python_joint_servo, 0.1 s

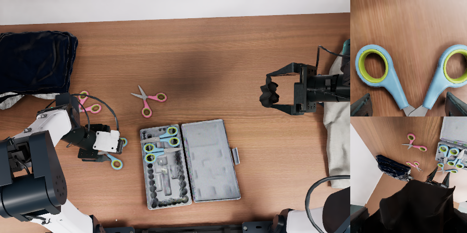R joints -17 91 86 -78 -51 68, 325 -211 268, 30 72 -62, -92 4 -40, 68. L joints 10 106 54 -46 23 112, 265 233 16, -6 -41 -91, -99 16 0, 63. Camera 29 33 896, 36 -1 -93, -4 -100 0
right.servo_j([-0.297, 1.591, 1.505, -1.353, -0.889, 1.194])
right.gripper.move(0.068)
left.servo_j([0.183, 1.853, 0.937, -0.799, 0.395, 1.952])
left.gripper.move(0.063)

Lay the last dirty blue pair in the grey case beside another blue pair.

right.gripper.move(0.028)
left.servo_j([0.184, 1.870, 0.933, -0.805, 0.388, 1.963])
left.gripper.move(0.064)
